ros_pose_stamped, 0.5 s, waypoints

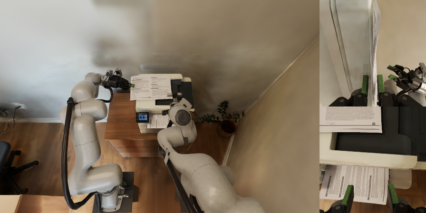R 399 -119 401, 53 6 -85, 10 -100 -1, 55. L 637 155 323, -21 -98 -4, 1 -4 100, 17. Camera -85 -31 1348, 48 -1 -88, 0 -100 1
right_pose: {position: {x: 0.3987, y: -0.1186, z: 0.4005}, orientation: {x: -0.960, y: -0.046, z: -0.277, w: 0.016}}
right_gripper: {position: 0.0545}
left_pose: {position: {x: 0.6374, y: 0.1547, z: 0.3225}, orientation: {x: 0.716, y: -0.070, z: -0.082, w: 0.689}}
left_gripper: {position: 0.0172}

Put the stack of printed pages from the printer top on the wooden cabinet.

right_pose: {position: {x: 0.4017, y: -0.1208, z: 0.3984}, orientation: {x: -0.960, y: -0.045, z: -0.276, w: 0.012}}
right_gripper: {position: 0.0550}
left_pose: {position: {x: 0.6363, y: 0.1543, z: 0.3209}, orientation: {x: 0.712, y: -0.073, z: -0.075, w: 0.694}}
left_gripper: {position: 0.0004}
